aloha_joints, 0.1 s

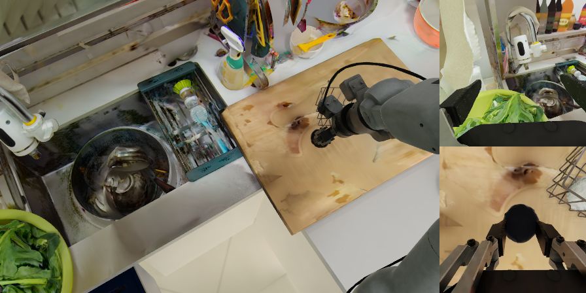R joints -80 -66 -6 115 137 -15 -19, 373 -455 102, 26 0 -97, 0 -100 0, 39. L joints 123 -36 -107 -140 -88 34 3, 416 322 319, 92 -27 -29, -28 -96 2, 100. Camera 143 -12 971, 36 -21 -91, -51 -86 0
[2.142, -0.634, -1.869, -2.440, -1.530, 0.586, 0.046, 1.00, -1.396, -1.144, -0.098, 2.002, 2.390, -0.256, -0.329, 0.39]

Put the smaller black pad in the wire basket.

[2.142, -0.634, -1.869, -2.440, -1.530, 0.586, 0.046, 1.00, -1.361, -1.171, -0.113, 1.988, 2.388, -0.303, -0.369, 0.00]
